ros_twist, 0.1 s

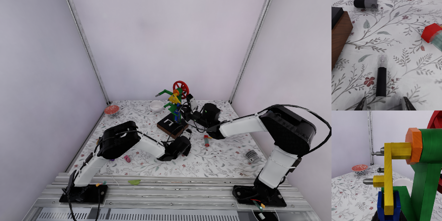R 372 -60 239, 68 74 2, 74 -68 0, 18. L 286 -113 15, 70 -51 -51, -59 -81 -1, 39. Camera -176 4 666, 77 2 -64, 1 -100 -2

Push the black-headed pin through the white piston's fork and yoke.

right_twist: {linear: {x: 0.000, y: 0.000, z: 0.000}, angular: {x: 0.00, y: 0.00, z: 0.00}}
right_gripper: {position: 0.015}
left_twist: {linear: {x: 0.017, y: -0.015, z: -0.010}, angular: {x: 0.00, y: 0.00, z: 0.00}}
left_gripper: {position: 0.038}
